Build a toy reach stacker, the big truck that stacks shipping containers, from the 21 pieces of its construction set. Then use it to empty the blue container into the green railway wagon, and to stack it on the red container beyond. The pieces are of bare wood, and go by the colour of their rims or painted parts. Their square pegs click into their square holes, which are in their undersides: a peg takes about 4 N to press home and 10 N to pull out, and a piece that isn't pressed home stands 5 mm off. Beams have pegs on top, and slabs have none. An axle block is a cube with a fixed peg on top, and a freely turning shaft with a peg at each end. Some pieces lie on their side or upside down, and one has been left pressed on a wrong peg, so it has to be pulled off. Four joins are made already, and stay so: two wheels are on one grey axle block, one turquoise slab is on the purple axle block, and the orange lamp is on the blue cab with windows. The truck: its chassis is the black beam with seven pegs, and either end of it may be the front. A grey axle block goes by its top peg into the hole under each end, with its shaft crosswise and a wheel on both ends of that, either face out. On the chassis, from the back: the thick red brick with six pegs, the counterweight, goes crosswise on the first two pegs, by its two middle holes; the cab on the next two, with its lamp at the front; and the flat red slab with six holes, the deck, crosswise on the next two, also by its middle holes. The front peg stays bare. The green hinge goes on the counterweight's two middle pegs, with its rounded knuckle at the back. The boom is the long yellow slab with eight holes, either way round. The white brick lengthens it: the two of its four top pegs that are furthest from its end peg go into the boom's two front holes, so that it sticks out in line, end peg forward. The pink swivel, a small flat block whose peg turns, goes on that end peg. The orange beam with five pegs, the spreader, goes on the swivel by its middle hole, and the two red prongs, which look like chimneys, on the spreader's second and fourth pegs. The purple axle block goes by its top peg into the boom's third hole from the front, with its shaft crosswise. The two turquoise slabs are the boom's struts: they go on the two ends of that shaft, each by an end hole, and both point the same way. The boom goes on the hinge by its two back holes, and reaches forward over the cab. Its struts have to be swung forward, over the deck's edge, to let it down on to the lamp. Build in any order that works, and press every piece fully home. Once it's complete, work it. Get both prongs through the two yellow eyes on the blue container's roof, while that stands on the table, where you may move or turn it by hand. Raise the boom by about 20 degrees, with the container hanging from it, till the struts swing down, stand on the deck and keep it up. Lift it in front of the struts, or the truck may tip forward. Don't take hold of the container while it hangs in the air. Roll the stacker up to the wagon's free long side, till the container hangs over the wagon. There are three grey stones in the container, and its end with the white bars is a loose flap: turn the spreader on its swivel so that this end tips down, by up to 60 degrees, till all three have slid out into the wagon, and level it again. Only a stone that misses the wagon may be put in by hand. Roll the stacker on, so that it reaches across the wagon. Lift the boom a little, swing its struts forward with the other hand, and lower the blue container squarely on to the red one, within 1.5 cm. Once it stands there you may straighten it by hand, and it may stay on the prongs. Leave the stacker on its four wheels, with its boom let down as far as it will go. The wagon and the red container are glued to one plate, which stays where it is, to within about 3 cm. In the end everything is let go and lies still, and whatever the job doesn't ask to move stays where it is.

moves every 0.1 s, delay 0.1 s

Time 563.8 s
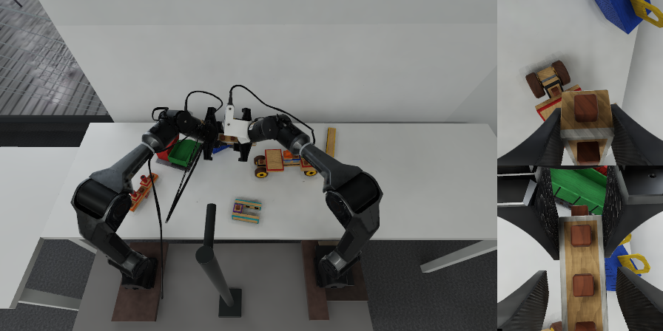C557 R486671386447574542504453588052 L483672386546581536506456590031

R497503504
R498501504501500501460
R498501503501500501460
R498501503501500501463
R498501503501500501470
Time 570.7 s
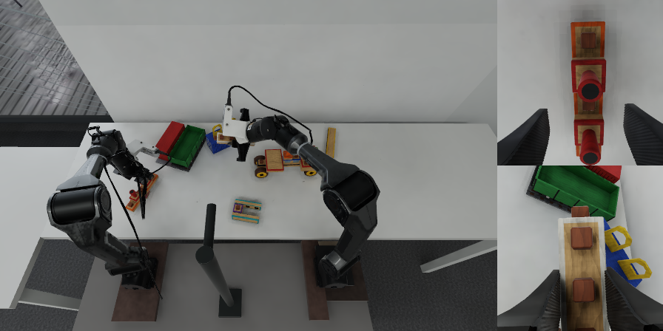C557 R485672387446573542504453588031 L403702361498600504592504462056

L498510489493502500500
L499510489493502500500
L499509490493501500500
L499509490493501500500
L499508490494501500500
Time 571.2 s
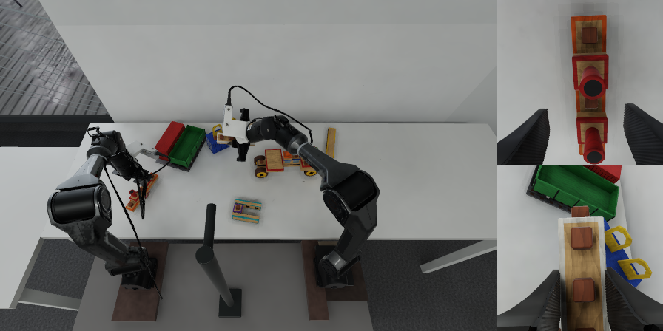C557 R485672387446573542504453588031 L402703361497600502592503461056

L500505493496501500500
L500502494
L501501496
L501500497
hold
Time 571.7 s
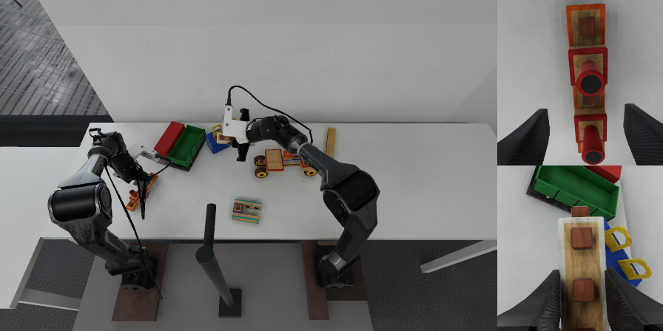C557 R485672387446573542504453588031 L402705359497600499592502460056

hold
hold
hold
L501515499
L502530499
L501528500501500499500
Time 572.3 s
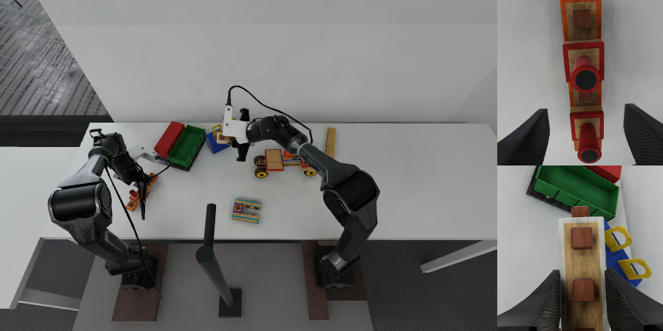C557 R485672387446573542504453588031 L402708356498600495592500460056

L501527505
L501527506
L501523505
L501518506
L501509506
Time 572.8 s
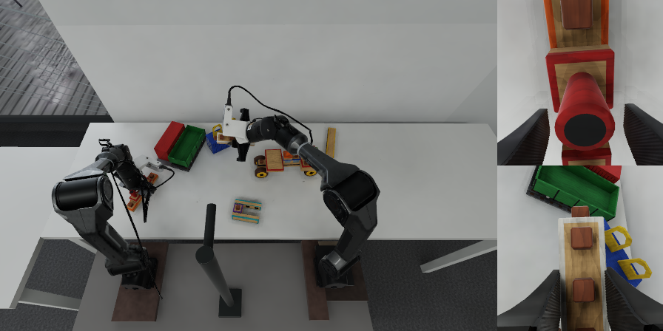C557 R485672387446573542504453588031 L402719356497600496591501459056

L501504506
L502501505
L502501504
L502501504
L502500504
L501500504501499500460
L501500503501499500460
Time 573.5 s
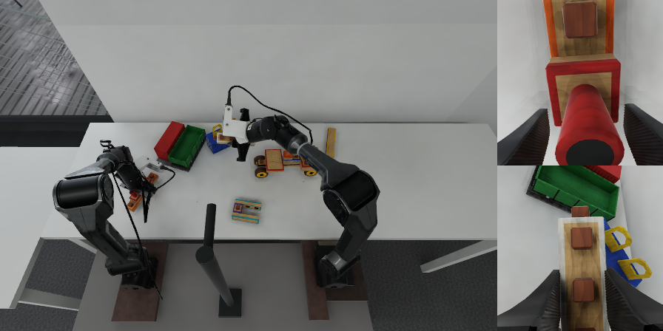C557 R485672387446573542504453588031 L402720357498600497592501460041

L501500502501500500460
L500500502501500500470
L500500502501500500470
L500500502500500500470
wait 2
R512504509503506499490 L504488502501499499490
R524508518506512498490 L508476502502499498490
